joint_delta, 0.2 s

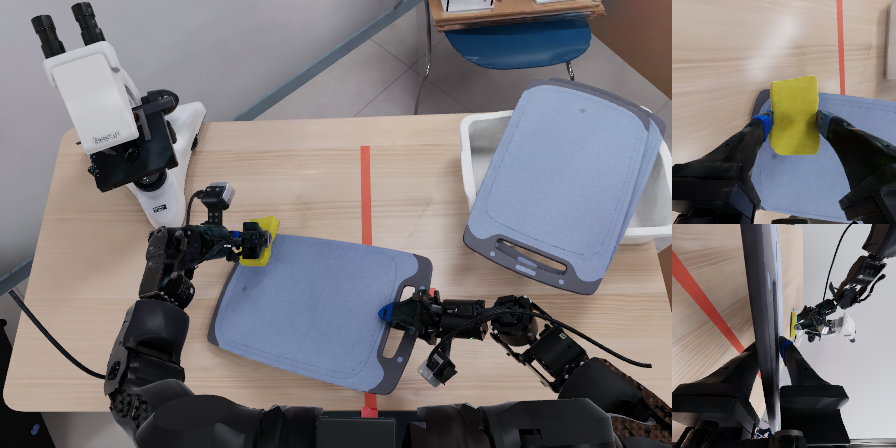R joints 8 44 -44 85 -65 -8 43, 213 -28 141, 16 90 -40, 15 38 91, 7. L joints -32 -33 30 49 -63 -20 50, 375 197 84, 39 -44 -81, -19 -90 40, 51. Camera -3 1 994, 40 5 -91, -1 -100 -6

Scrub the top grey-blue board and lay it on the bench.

R500500500500500500500493 L509508504487502501480459
